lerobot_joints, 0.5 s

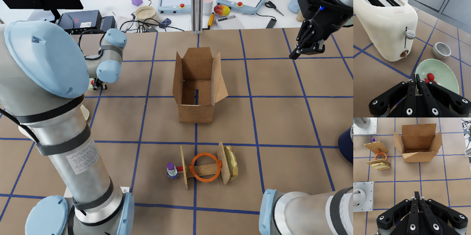R joints 75 -94 98 -91 -75 -104, 486 -301 312, 1 26 -97, 100 -3 0, 0. L joints -83 -117 -108 -46 127 -114, 557 470 69, -10 60 -80, 87 43 22, 6. Camera 1 -2 775, 49 10 -87, 6 -100 -8
{"right_j1.pos": 74.6, "right_j2.pos": -94.2, "right_j3.pos": 98.3, "right_j4.pos": -91.3, "right_j5.pos": -75.1, "right_j6.pos": -104.5, "right_grip.pos": 0, "left_j1.pos": -83.1, "left_j2.pos": -117.2, "left_j3.pos": -108.1, "left_j4.pos": -45.7, "left_j5.pos": 127.3, "left_j6.pos": -113.8, "left_grip.pos": 7}

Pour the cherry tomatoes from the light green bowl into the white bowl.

{"right_j1.pos": 74.6, "right_j2.pos": -94.2, "right_j3.pos": 98.3, "right_j4.pos": -91.3, "right_j5.pos": -75.1, "right_j6.pos": -104.5, "right_grip.pos": 0, "left_j1.pos": -83.1, "left_j2.pos": -116.4, "left_j3.pos": -107.8, "left_j4.pos": -46.7, "left_j5.pos": 127.3, "left_j6.pos": -113.8, "left_grip.pos": 0}
